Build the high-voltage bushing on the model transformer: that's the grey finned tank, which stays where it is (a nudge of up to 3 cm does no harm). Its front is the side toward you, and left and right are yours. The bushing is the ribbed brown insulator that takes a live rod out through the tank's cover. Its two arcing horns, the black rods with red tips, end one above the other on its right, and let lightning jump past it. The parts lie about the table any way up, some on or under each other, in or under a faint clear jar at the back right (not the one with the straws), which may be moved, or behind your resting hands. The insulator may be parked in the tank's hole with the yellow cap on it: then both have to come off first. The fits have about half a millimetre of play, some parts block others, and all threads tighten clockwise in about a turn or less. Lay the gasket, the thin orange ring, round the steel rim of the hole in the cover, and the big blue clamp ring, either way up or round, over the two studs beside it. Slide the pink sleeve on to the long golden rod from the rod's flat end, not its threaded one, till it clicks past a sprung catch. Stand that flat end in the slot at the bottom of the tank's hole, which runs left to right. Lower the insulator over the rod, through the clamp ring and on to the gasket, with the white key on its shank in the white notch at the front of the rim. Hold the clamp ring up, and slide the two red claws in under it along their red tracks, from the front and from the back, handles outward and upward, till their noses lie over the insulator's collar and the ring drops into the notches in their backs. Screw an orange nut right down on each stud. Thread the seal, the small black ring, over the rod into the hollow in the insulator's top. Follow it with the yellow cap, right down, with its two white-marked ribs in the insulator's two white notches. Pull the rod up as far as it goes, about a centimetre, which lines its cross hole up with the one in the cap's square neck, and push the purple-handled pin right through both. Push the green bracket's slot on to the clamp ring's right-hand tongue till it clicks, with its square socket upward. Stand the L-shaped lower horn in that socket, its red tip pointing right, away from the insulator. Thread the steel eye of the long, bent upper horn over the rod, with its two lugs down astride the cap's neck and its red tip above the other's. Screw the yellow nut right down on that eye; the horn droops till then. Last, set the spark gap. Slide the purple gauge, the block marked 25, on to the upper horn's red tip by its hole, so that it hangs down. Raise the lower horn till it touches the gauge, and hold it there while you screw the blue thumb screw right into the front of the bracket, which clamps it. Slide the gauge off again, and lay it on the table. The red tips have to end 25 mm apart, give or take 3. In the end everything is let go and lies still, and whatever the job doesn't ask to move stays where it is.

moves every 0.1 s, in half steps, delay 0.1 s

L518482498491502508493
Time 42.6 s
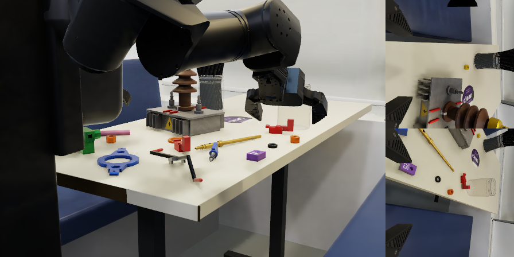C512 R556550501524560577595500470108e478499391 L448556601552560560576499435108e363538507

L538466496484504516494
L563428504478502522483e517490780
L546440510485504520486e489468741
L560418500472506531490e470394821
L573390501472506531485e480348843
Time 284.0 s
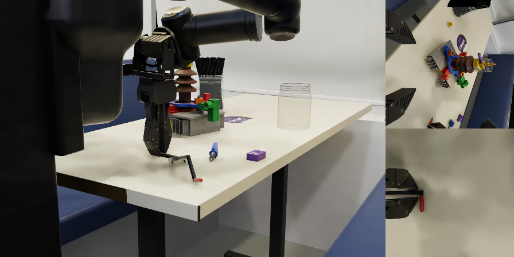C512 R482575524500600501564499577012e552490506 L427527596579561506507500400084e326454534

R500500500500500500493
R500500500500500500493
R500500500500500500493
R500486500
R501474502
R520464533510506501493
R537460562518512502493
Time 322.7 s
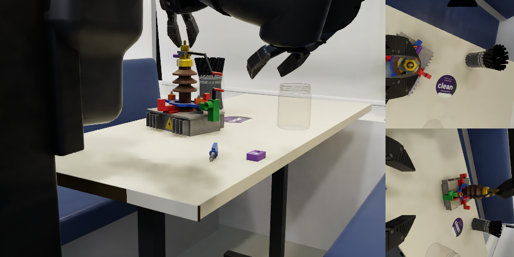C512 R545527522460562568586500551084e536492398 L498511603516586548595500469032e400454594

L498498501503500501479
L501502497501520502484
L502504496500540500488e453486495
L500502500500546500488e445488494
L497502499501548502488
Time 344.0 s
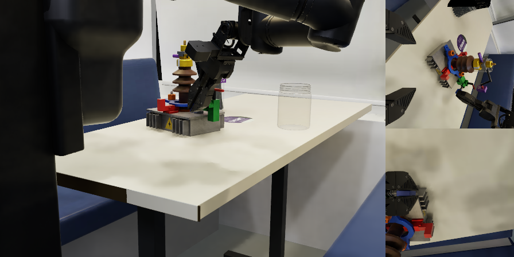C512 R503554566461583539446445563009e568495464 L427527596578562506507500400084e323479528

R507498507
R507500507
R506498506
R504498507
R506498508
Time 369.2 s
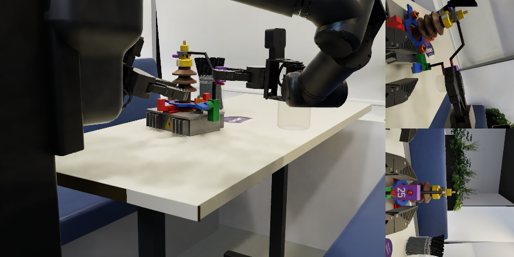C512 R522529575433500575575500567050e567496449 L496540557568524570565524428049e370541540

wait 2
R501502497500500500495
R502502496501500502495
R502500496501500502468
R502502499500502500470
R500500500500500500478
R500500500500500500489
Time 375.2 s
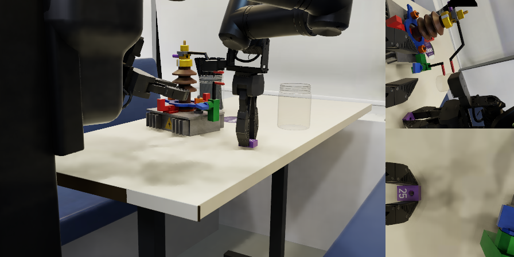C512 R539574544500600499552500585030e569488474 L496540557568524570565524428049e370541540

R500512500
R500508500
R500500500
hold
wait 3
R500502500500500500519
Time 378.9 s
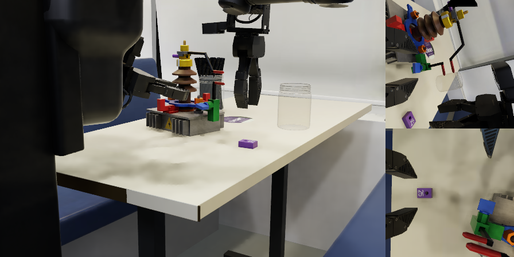C512 R539550545500600500552500586058e571475475 L496540557568524570565524428049e370541540

done
